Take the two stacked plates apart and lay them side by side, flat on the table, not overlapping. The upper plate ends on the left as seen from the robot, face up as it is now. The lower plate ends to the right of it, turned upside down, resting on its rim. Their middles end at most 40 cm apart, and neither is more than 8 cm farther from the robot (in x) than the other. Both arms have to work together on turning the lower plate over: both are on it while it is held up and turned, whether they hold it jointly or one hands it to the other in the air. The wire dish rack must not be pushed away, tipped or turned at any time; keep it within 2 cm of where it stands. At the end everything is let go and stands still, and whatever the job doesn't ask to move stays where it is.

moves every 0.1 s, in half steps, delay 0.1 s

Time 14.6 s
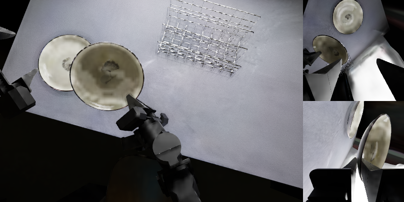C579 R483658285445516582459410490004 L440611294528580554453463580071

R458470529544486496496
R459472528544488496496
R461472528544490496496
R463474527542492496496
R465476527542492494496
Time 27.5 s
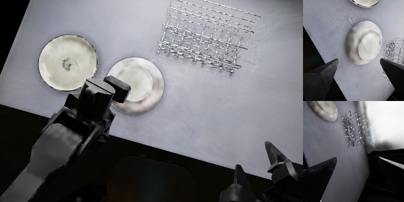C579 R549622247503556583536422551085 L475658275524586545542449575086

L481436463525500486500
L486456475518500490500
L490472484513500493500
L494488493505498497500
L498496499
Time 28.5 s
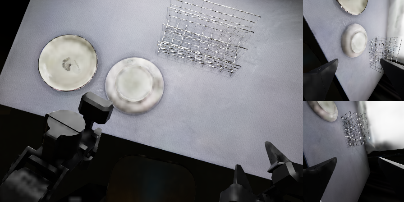C579 R549622247503556583536422551085 L472647269530577557537436567086

hold
hold
hold
hold
hold
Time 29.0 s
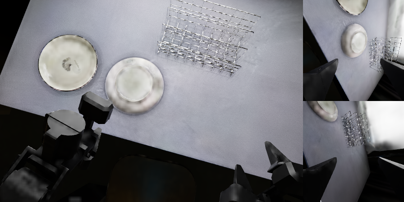C579 R549622247503556583536422551085 L472647269530577557537436567086

hold
hold
hold
hold
hold
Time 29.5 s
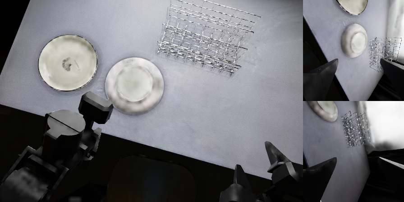C579 R549622247503556583536422551085 L472647269530577557537436567086

done
